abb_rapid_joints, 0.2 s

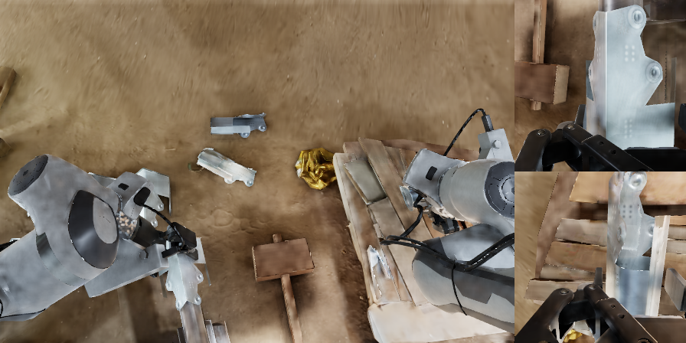R joints 43 -2 -38 -156 -24 177 -86, 483 -235 134, 37 2 -93, -85 -39 -35, 61. L joints -15 -21 13 -172 -41 143 8, 281 212 110, -6 -46 -89, -38 83 -41, 88. Camera 86 30 975, 43 7 -90, 15 -99 0
T_ROB_R: MoveAbsJ [43.0,-2.1,-38.2,-156.1,-24.2,176.7,-86.2], vmax, fine, tool0;
T_ROB_R: g_MoveTo 61.2;
T_ROB_L: MoveAbsJ [-15.4,-21.1,13.3,-172.0,-40.7,142.5,8.4], vmax, fine, tool0;
T_ROB_L: g_MoveTo 87.5;

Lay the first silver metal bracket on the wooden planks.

T_ROB_R: MoveAbsJ [43.0,-2.1,-38.2,-156.1,-24.3,176.7,-86.0], vmax, fine, tool0;
T_ROB_R: g_MoveTo 61.1;
T_ROB_L: MoveAbsJ [-15.3,-21.7,13.3,-172.3,-40.5,142.1,7.8], vmax, fine, tool0;
T_ROB_L: g_MoveTo 87.6;
